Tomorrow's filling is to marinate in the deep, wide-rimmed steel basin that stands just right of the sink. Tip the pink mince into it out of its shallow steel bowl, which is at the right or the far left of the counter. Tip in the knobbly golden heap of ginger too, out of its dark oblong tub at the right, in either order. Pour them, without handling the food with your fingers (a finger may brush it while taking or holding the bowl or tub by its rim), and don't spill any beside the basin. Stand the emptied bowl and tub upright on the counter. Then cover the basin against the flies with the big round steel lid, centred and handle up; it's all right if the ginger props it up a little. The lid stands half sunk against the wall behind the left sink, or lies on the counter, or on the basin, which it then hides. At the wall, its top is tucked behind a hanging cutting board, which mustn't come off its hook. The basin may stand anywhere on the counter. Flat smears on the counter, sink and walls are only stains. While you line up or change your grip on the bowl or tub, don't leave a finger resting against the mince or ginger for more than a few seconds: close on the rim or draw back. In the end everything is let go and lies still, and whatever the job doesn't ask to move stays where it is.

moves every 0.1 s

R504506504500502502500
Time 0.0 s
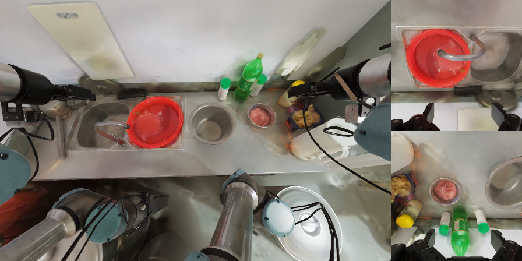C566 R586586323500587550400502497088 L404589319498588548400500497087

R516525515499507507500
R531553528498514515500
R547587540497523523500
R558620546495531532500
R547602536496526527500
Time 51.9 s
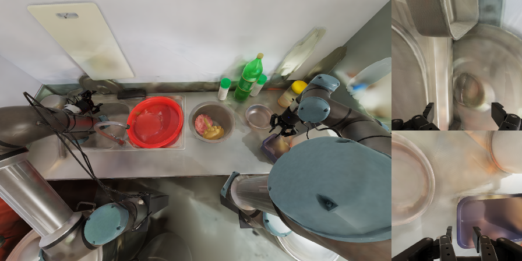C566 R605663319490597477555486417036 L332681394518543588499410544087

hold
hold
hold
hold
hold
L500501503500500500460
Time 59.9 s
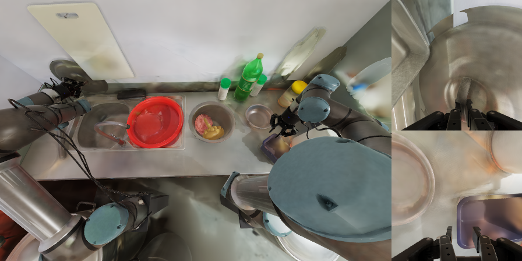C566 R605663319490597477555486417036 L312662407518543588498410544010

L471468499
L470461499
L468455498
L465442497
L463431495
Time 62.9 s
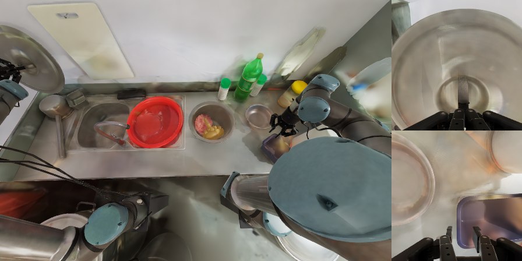C566 R605663319490597477555486417036 L297609381521544587500411545001

L538479489493512501499
L546475485492515501499
L554471479491517501499
L562468474490519501499
L569465468490520500499
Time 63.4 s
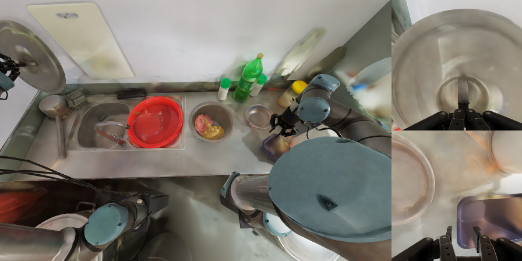C566 R605663319490597477555486417036 L311602376533552579508415552001

L575463461491522499499
L579461455492522499499
L582460450493523498499
L583460446493523497499
L583460443494522496499
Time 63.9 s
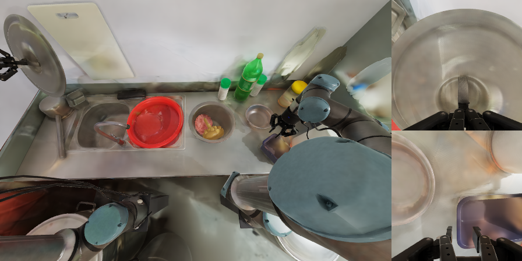C566 R605663319490597477555486417036 L334590363550558564520420556001

L581461442495521495499
L577462442496520495499
L571465444497518495499
L564468448498516495499
L555473454499513495499
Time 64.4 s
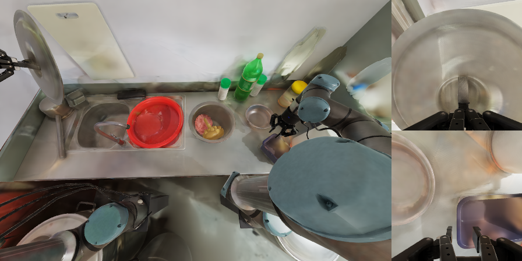C566 R605663319490597477555486417036 L357579346565557550527421555001

L545478462499511496499
L533484472499508497499
L521490482499505498499
L512495490500503499499
L506497495
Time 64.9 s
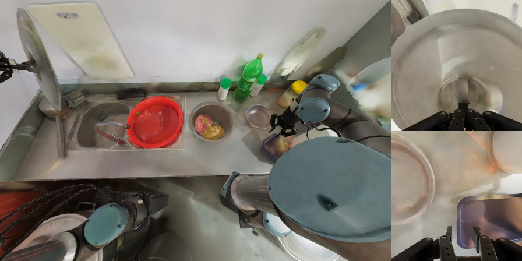C566 R605663319490597477555486417036 L366574338570555545529420553001

L503499498
hold
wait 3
L503502502499501500499
L512507508497503501499
L526516517493506502499
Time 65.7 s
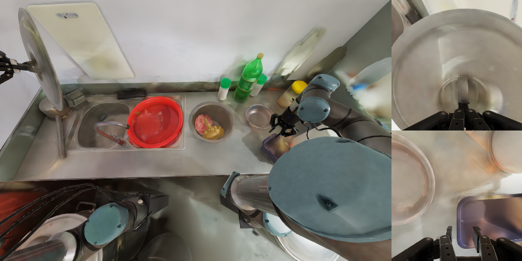C566 R605663319490597477555486417036 L368574338571556543530421553001

L543527527489509503499
L563539537485513505499
L583549543481516507499
L603559547479519510499
L584549536483515509499
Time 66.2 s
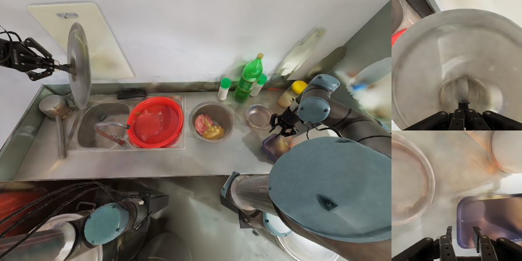C566 R605663319490597477555486417036 L388586349572565524542431559001

L597554535482517512499
L612559532482518515499
L592548524485515513499
L610555522485517516499
L625560516486518520499
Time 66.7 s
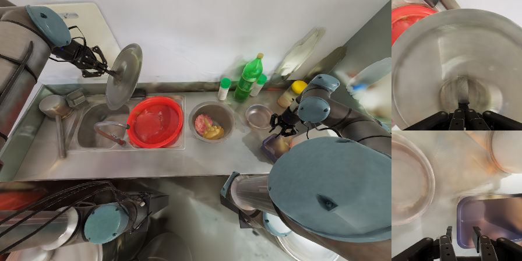C566 R605663319490597477555486417036 L418601358565576499561449561001

L602549511489515516499
L619555505490516520499
L631559497491517522499
L606548496494514518499
L620552488495515520499
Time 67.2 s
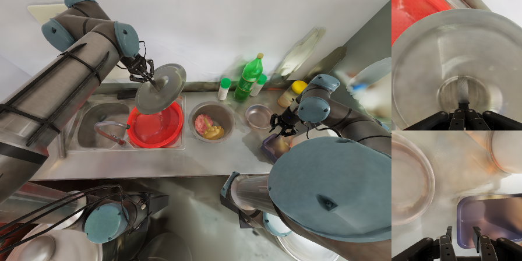C566 R605663319490597477555486417036 L454617360547586481579469553001

L627554479498515522499
L602543481499512518499
L610545472501513519499
L611545465503513519499
L615546458505513519499
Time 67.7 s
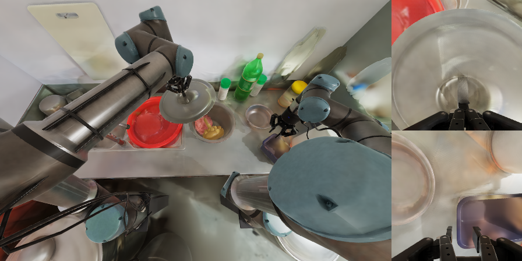C566 R605663319490597477555486417036 L488631353525593475590487541001

L590536465505510514499
L584534463505509513499
L574530464506508511499
L565526466505507510499
L551521472505506508499
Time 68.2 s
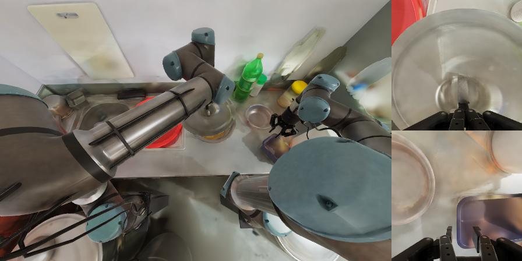C566 R605663319490597477555486417036 L514640342510597478595497531001

L534514481503504505499
L520509489502502503499
L510506495
L505504498
L502503500
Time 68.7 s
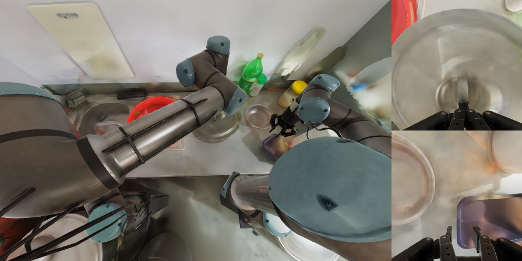C566 R605663319490597477555486417036 L520643338506598480596500529001

L501503501
L500502501
hold
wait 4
L501503498
L503506497
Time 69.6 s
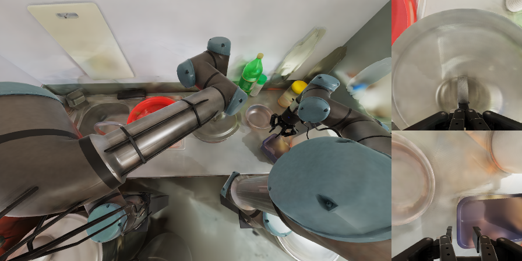C566 R605663319490597477555486417036 L521644338506598480596500529001

L503506496
L504509495
L504511494
L504512495
L503514496
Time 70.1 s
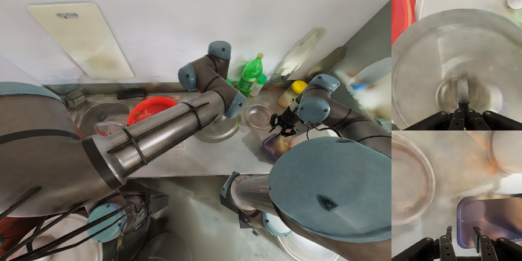C566 R605663319490597477555486417036 L522646337506598480596500529001

L502514498
L501515499
L501514499
L501513499
L501512499
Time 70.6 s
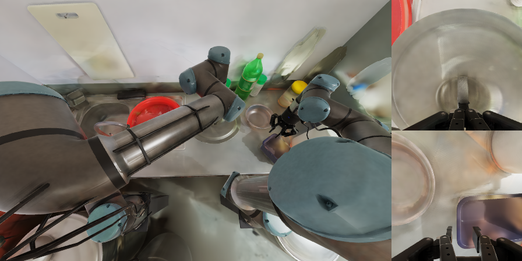C566 R605663319490597477555486417036 L522651337506598480596500529001

L501511499
L500509499
L500507499
L500505499500500500533
L500504499500500500533
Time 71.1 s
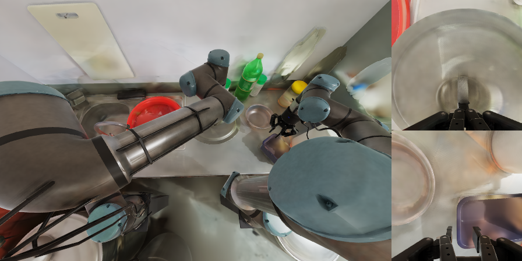C566 R605663319490597477555486417036 L522653337506598480596500529001

L500502499500500500533
L500501499500500500533
L500496499500500500524
L500492499500500500510
L500488499
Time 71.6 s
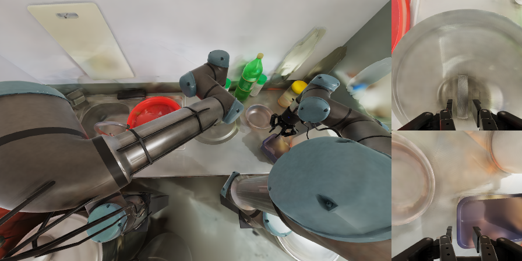C566 R605663319490597477555486417036 L522653337506598480596500529034

L501484500
L501481500
L501481500
L501480500
L500483500
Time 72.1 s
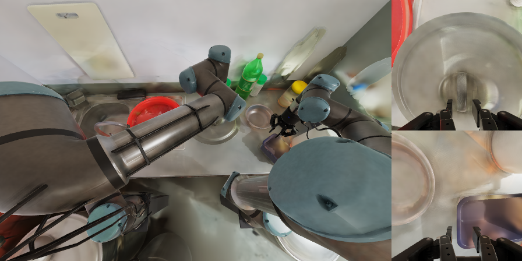C566 R605663319490597477555486417036 L522649337506598480596500529034

L500483500
L500483500
L500483500
L500482500
L500481500
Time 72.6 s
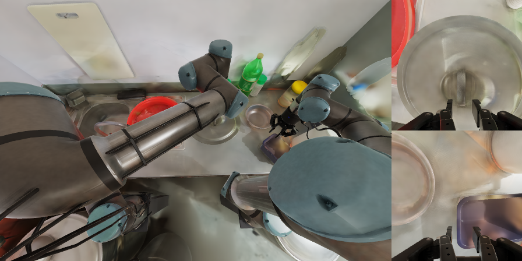C566 R605663319490597477555486417036 L522644337506598480596500529034

L500481500
L500483500
L500484500
L500484500
L500487500
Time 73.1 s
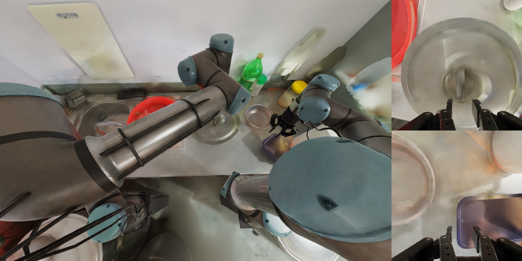C566 R605663319490597477555486417036 L522640337506598480596500529034

L500490500
L500493500
L500495500
L500497500
hold
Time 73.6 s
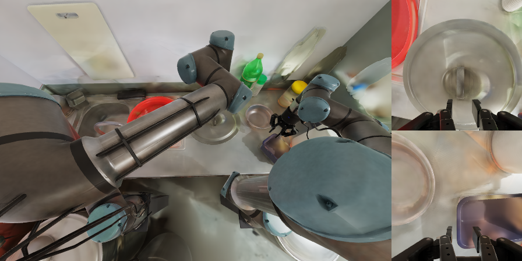C566 R605663319490597477555486417036 L522638337506598480596500529034

hold
hold
hold
hold
hold
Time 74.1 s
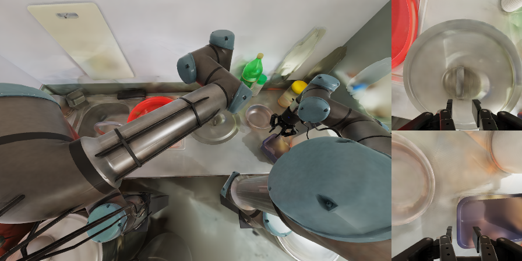C566 R605663319490597477555486417036 L522638337506598480596500529034

hold
hold
hold
hold
hold
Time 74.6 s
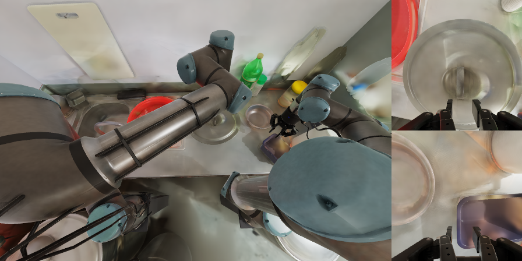C566 R605663319490597477555486417036 L522638337506598480596500529034

hold
hold
hold
hold
hold
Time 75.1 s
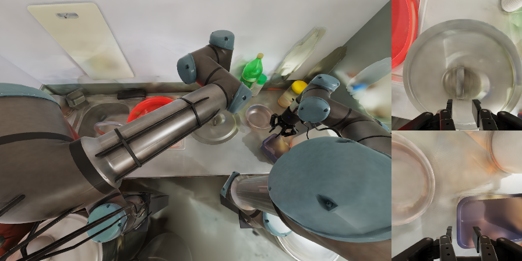C566 R605663319490597477555486417036 L522638337506598480596500529034

done
